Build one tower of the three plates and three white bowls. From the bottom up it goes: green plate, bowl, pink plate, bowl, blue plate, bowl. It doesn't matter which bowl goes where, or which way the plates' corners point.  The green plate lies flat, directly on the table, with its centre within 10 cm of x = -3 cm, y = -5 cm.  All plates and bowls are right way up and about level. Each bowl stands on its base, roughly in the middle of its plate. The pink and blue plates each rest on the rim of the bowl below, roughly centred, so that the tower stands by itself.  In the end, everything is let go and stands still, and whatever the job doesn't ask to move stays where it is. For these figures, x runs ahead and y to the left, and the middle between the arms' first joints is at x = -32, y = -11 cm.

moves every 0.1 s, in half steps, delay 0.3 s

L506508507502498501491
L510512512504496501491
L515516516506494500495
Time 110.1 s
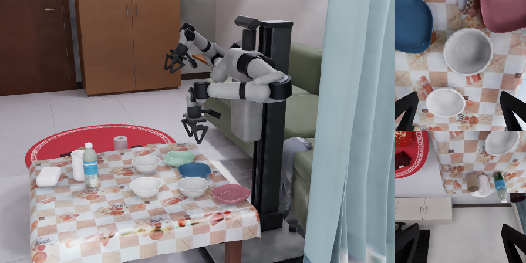C520 R463615771446581478535498406090e528614839 L498662664502600499538498408089e574598632

L514516514504494501500
L509510505e506472502
L509510505502496501491e503472503
L507512505504492501491
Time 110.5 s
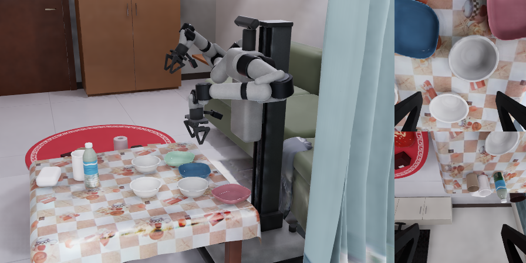C520 R463615771446581478535498406090e528614839 L500665668501600503540502409080e575596632

L505514504505490504495
L512520513506494500500
L516524515507494498500
L514524514506494500492
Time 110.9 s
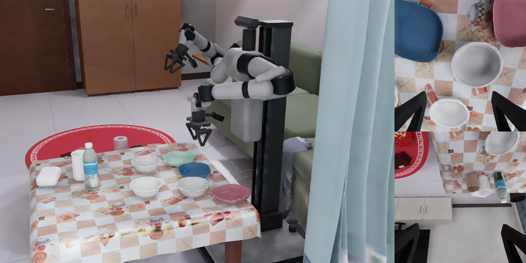C520 R463615771446581478535498406090e528614839 L502668670500600506543506410070e576593632

L515524512506494500492
L515524512506492500495
L513526511506492500500e502486505
L513524511506494500500
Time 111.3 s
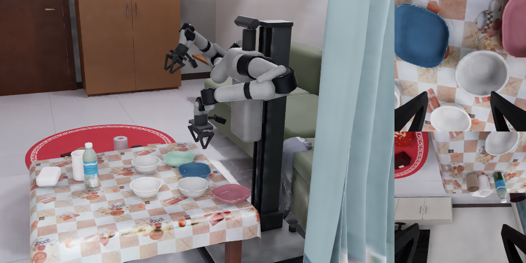C520 R463615771446581478535498406090e528614839 L504672673500599511546510412062e578592632

L500514504505494504491
L490512503504492508491
L504522508505492504495
L511526511506494500500
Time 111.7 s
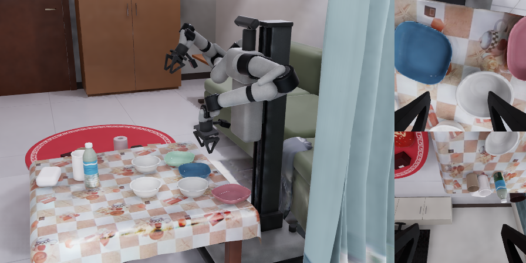C520 R463615771446581478535498406090e528614839 L508678677501599517550514414058e578591633

L513524511506494500500
L511524511506492500491
L511524511506492500491
L511526511506494500495
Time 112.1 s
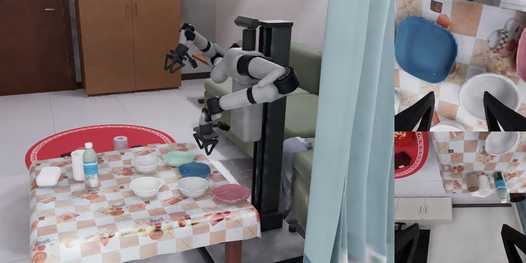C520 R463615771446581478535498406090e528614839 L509682679498598521553519417053e579593633

L512526509506494500500e498496506
L510526508506494500500e496494505
L491516501504494506492
L479510499503492510492
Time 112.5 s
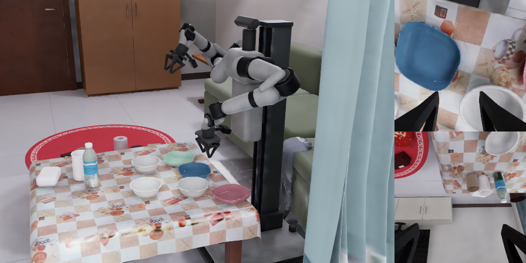C520 R463615771446581478535498406090e528614839 L514688682500597526557522421043e579594633

L502522507507492505495
L509528510508492501500
L508526507506494500500
L503518503
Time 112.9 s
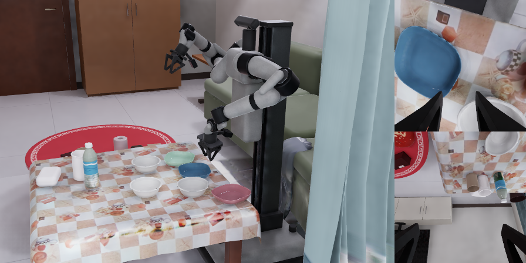C520 R463615771446581478535498406090e528614839 L513691683495595530559527423035e579595634

L502516505504494501492
L500516504506492502492
L503518503508492501495e492500504
L503516503508494501500e490498503
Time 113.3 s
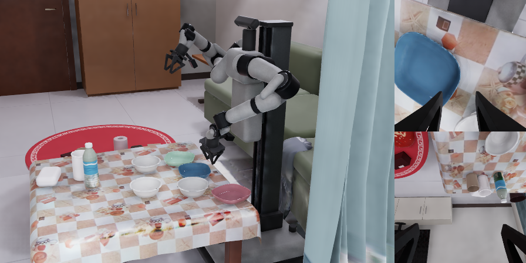C520 R463615771446581478535498406090e528614839 L514695685494594533561529426032e579597634

L491508496502496505500
L479500494499496508500
L492506499505494504500
L496508500509492504500
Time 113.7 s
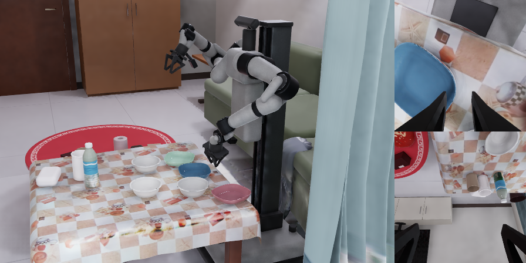C520 R463615771446581478535498406090e528614839 L517699686494593537564532430027e579598634

L500510500508492501500
L500508500506492500500
L497506501508492501500
L497508501510492502500
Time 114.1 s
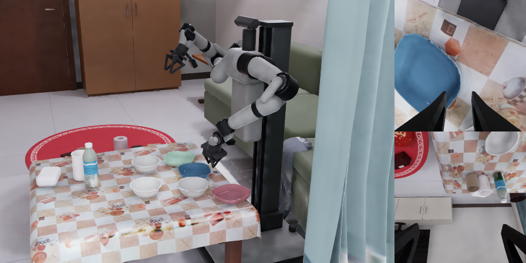C520 R463615771446581478535498406090e528614839 L516701686491591540566536434027e578599634

L498510499509492504500
L497508501509492504500
L496508499507492503500
L496508499506494502500
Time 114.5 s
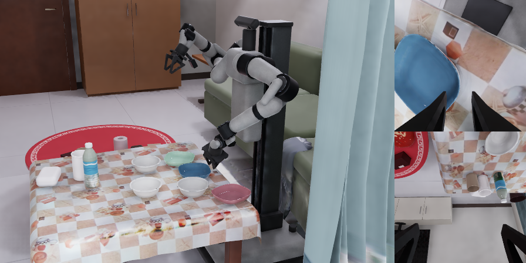C520 R463615771446581478535498406090e528614839 L516702687488588546569540440027e579600634

L494508498506494502500
L494506500507492503500
L494504498506494502500
L495500496
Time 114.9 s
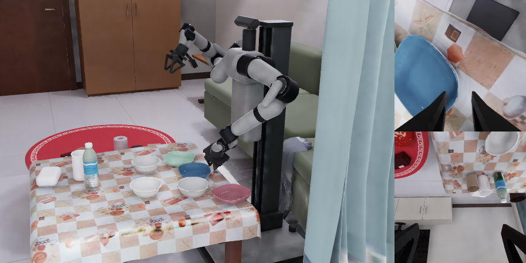C520 R463615771446581478535498406090e528614839 L517704688486586549571543444027e579601634

L493498495e491494501
L493496497
L491496496
L485494494
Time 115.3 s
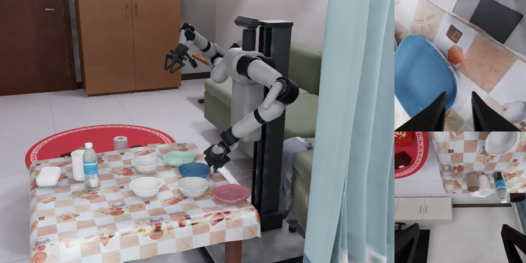C520 R463615771446581478535498406090e528614839 L517705688485585551572545447027e579602634

L496498499
hold
hold
hold
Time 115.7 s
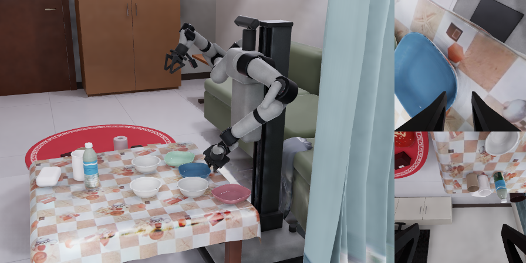C520 R463615771446581478535498406090e528614839 L517705687485585551572545447027e578602634

hold
hold
hold
hold
